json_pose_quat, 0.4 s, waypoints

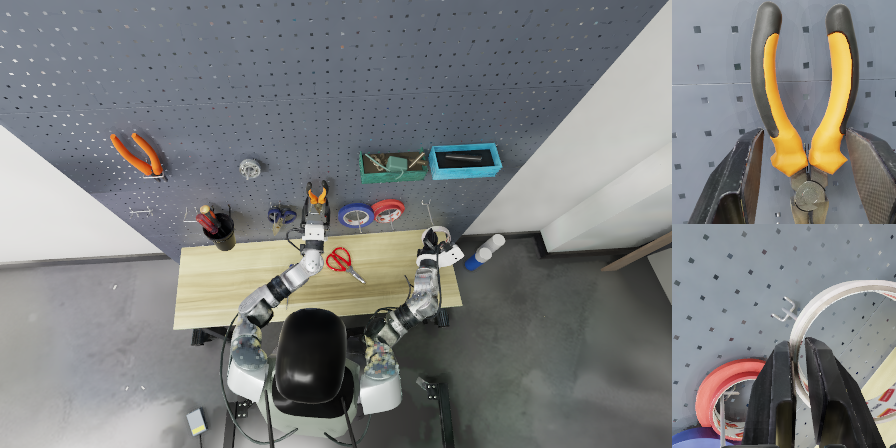R 417 -281 259, 96 -16 -24, -28 -65 -71, 6. L 438 45 353, 96 5 27, 6 -100 -3, 43. Camera 21 -31 1183, 39 2 -92, 10 -100 2
{"right": {"position": [0.417, -0.281, 0.259], "rotation": [0.198, -0.694, 0.370, -0.585], "gripper": 0.006}, "left": {"position": [0.438, 0.045, 0.353], "rotation": [0.032, -0.606, -0.007, -0.795], "gripper": 0.043}}

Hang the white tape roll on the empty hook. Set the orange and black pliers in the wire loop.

{"right": {"position": [0.420, -0.275, 0.266], "rotation": [0.207, -0.695, 0.356, -0.590], "gripper": 0.000}, "left": {"position": [0.439, 0.049, 0.361], "rotation": [0.030, -0.598, -0.016, -0.801], "gripper": 0.031}}
